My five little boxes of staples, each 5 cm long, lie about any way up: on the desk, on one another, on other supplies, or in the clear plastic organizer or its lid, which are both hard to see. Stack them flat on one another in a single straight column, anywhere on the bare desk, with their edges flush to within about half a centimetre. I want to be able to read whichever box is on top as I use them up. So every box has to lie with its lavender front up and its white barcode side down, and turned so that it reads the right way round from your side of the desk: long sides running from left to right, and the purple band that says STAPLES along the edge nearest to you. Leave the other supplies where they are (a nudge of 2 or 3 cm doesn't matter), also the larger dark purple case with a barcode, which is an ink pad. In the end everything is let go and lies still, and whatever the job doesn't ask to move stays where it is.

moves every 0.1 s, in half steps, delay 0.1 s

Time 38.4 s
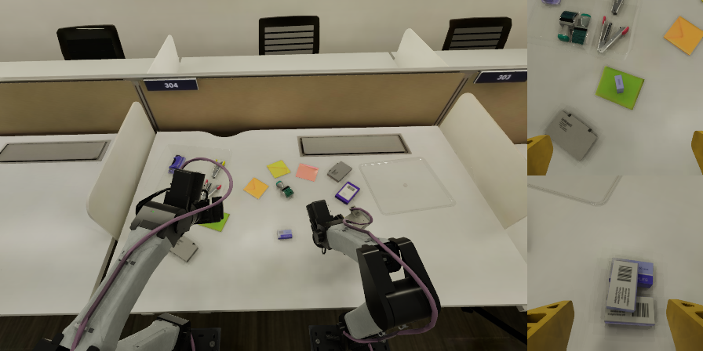C551 R573698349573558535547494412063 L451655349494580560600501509090

R514506499517522487500 L446448464480516493500
R510492505517516489500 L450456467478516493500
R508488505513510489500 L474474468482516493500
R506488502509506491500 L486478471484516493500
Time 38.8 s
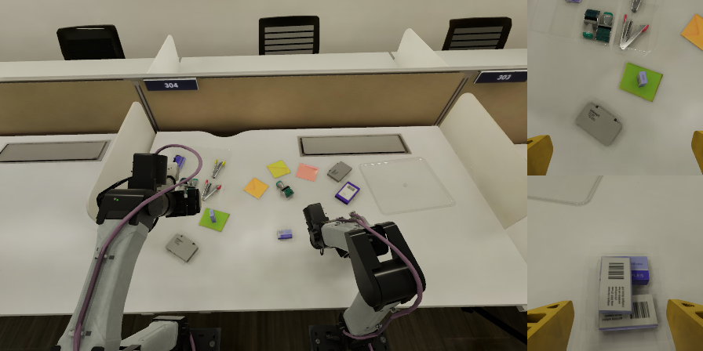C551 R575702349578554531537499407063 L439646347494584555600501509090

R504488500505504490500 L488478471486514493500
R504488500503504490500 L482470477489510491500
R504490498501502490500 L481470481492508493500
R504490498499502490500 L491476479493510491500
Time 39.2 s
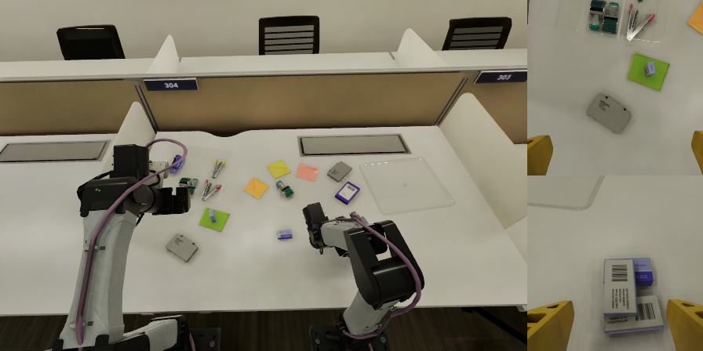C551 R575702350578553531536502407063 L434643345495587549600502506090

R504490496499502490500 L497482480493510491500
R504490496499502490500 L499484484495508492500
R504490496499502490500 L501484486497508492500
R506490496497500490500 L501482486499506492500
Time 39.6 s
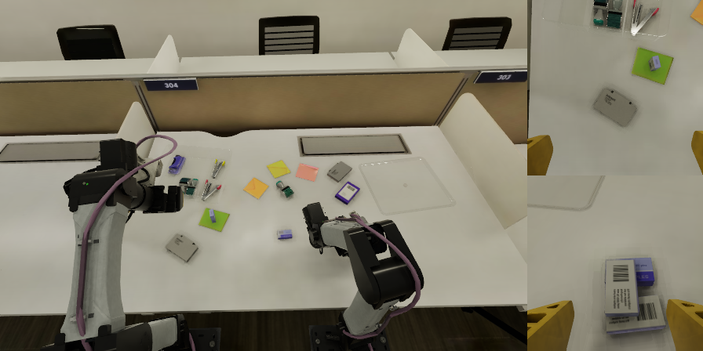C551 R575702350579553532535503406063 L430641344496589546600502505090

R506490496497500490500 L501480486499506492500
R506490496497500490500 L503480488499504492500
R506490496497500490500 L507484490499504492500
R506490496497500490500 L511490491501504492500
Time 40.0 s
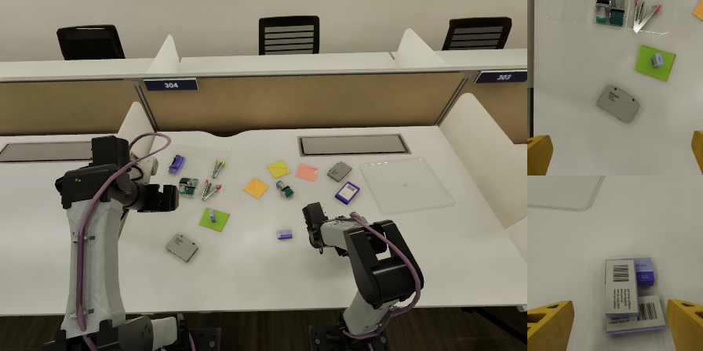C551 R575702350579553532535503406063 L428640343497590544600502504090

R506490496497500490500 L513492491501504492500
R506490496497500490500 L513490491503504492500
R506490496497500490500 L513490491503502492500
R504492496497500492500 L513490493503502492500
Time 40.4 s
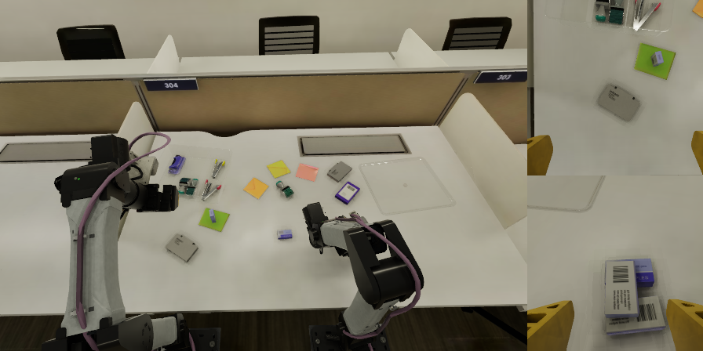C551 R575702350579552531535503406063 L428640343497590544600502503090

R502494496496500494500 L513490493503502492500
L513490491503502492500
L511490493503502492500
L511490493503502492500
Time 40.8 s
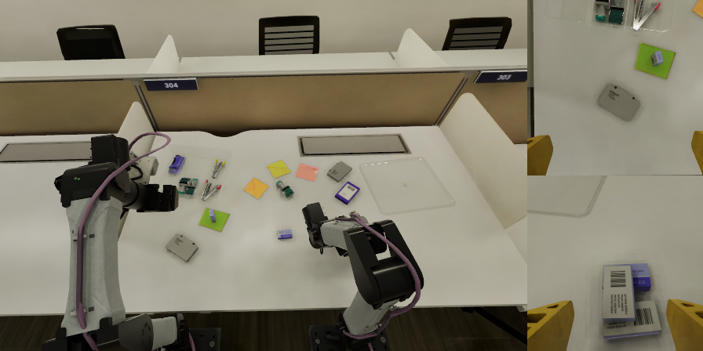C551 R575701350580551531535502406063 L428640343497590544600502503090

L513490493503502492500
L513490493503502492500
L513490493503502492500
L511490493503502492500
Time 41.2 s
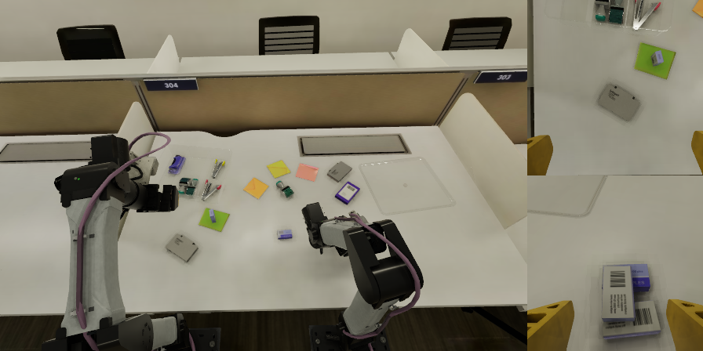C551 R575701350581550531535501406063 L428640343497590543600502503090

L513490493503502492500
L511490493505502492500
L508490495504502494500
L508490495504502494500
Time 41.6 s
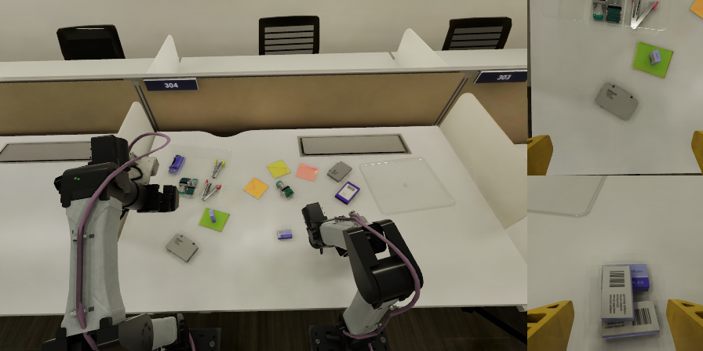C551 R575701349581550531535500406063 L429640343498590543600500502090

L508490495504502494500
L508490495504500494500
L506490494504500494500
L506490494504500494500
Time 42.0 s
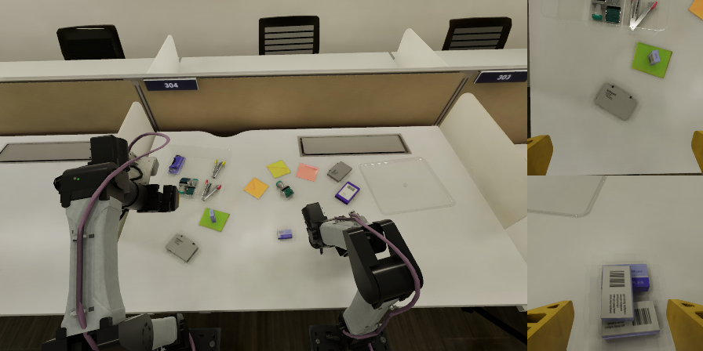C551 R575701349581550531535500406063 L429640343499590543600500502090

L506490494
L508490495
L508490495
R510506505 L508490495
R517510509 L508490495
R527518512 L508490495
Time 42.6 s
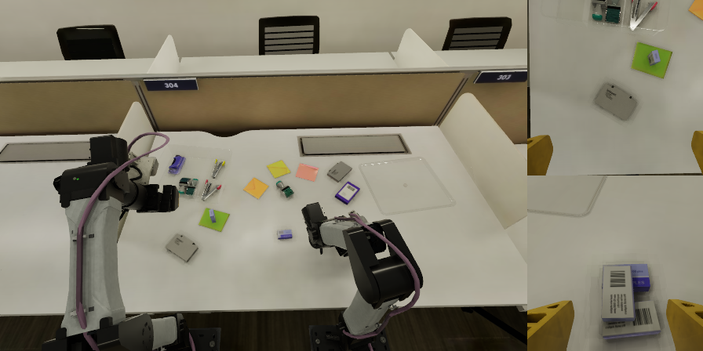C551 R575701350581550531535501407063 L429640343499590543600500502090

R531524510 L506490494
R530526508 L504490494
R520522505 L502492496
R512522507 L502496498
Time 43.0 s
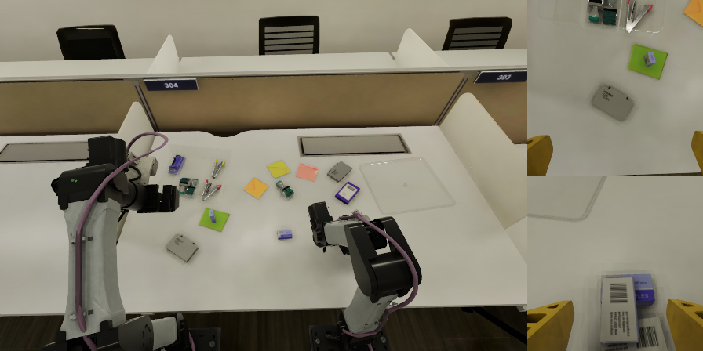C551 R580703352582549530534500406063 L430639342501589545600498502090

R508524503
R508528499
R508528497
R506526496
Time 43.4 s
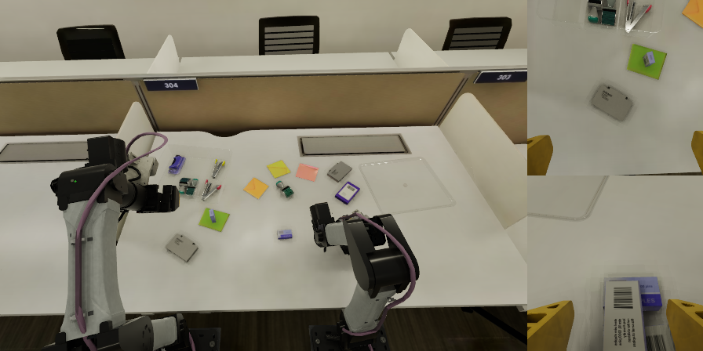C551 R581705353582549531535500406063 L430639342501589545600498502090

R502526496
R502522496
R502518494
R502514494
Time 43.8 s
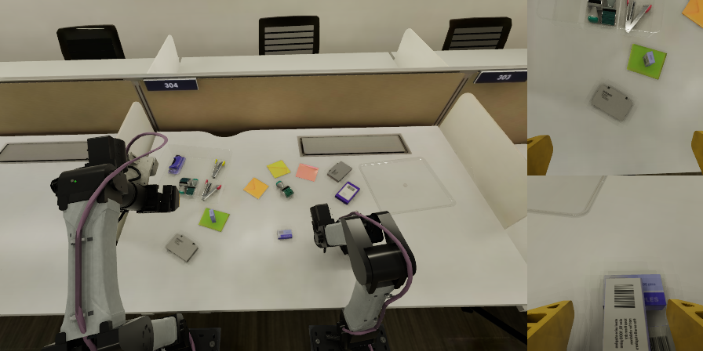C551 R581707353582548531535500406063 L430639342501589545600498502090

R503514492
R503514492
R503514492
R503514490
R503514490
R503514490
R503514492
R503514492
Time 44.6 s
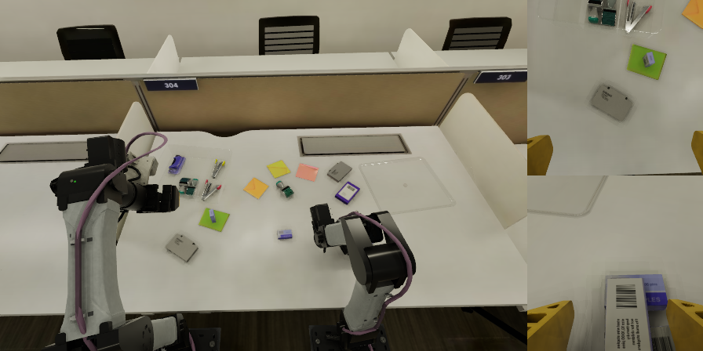C551 R581707353582548531535500406063 L430638342501589545600497502090

R502512494
R500510496
R500512494
R500510494
R500510494
R500510494
R500510496
R500510496
R500508496
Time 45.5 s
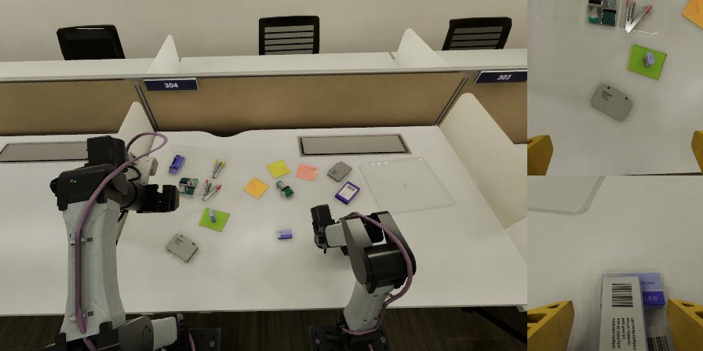C551 R581708353582549531535500406063 L430638342501589545600497502090

R500506498
R500506498
R500506498
R500506498
R500506498
R500506498500500502460
R500506498500500502460
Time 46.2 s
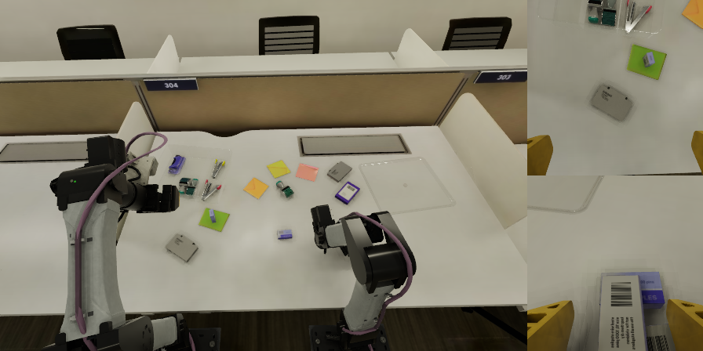C551 R581708353581549531535500407054 L430638342501589545600497502090

R500506498500500502460
R500506498500500502473
R500506498500500502474
R500506498500500502474
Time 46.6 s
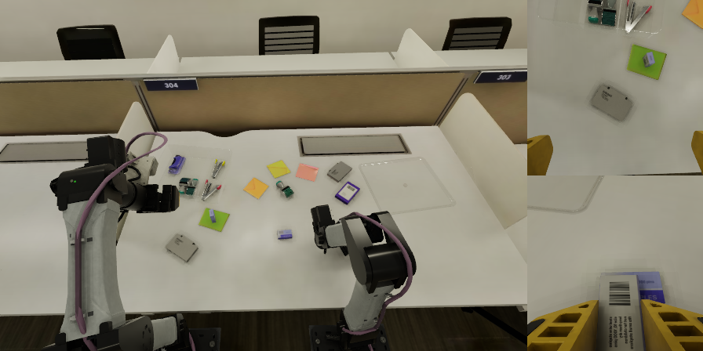C551 R581708353581549531535500407027 L430638342501589545600497502090

R496488498495498508490
R492470499493498516490
R484444501486496529490
R476420506483496539490
R469432508481496547490
R466460496473494550490
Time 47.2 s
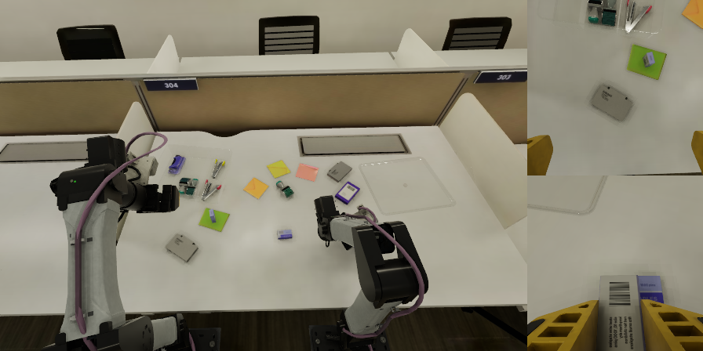C551 R579700355574561530537501407027 L430638342501589545600497502090

R465494484464492552490
R461506479464492554490
R459504487468490554490
R456502493470490554490
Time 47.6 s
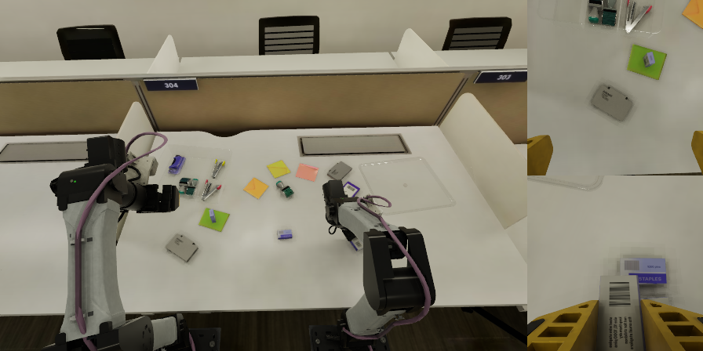C551 R576697355556580522538499408027 L430638342501589545600498502090

R454504495470490554490
R452504495470490556490
R452502493470490556490
R452500493470490556490
